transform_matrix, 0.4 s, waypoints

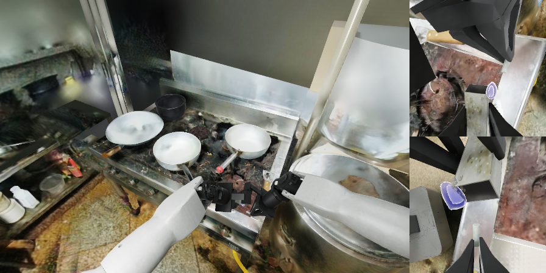R 579 -126 52, 0 51 -86, 94 -30 -18, 5. L 607 -59 92, 29 -60 -74, -89 12 -45, 21. Base. Camera 153 58 790, 77 0 -63, 0 -100 -1
right matrix: 0.351 0.936 0.000 0.579 0.808 -0.303 0.505 -0.126 0.473 -0.177 -0.863 0.052; gripper: 0.005
left matrix: -0.361 -0.885 0.293 0.607 -0.787 0.121 -0.605 -0.059 0.500 -0.449 -0.740 0.092; gripper: 0.021
base: 0.000 0.000 0.000

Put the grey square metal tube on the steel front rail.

right matrix: 0.328 0.931 0.161 0.559 0.831 -0.366 0.418 -0.138 0.448 -0.003 -0.894 0.017; gripper: 0.000
left matrix: -0.360 -0.886 0.293 0.609 -0.788 0.120 -0.603 -0.056 0.499 -0.448 -0.742 0.091; gripper: 0.000
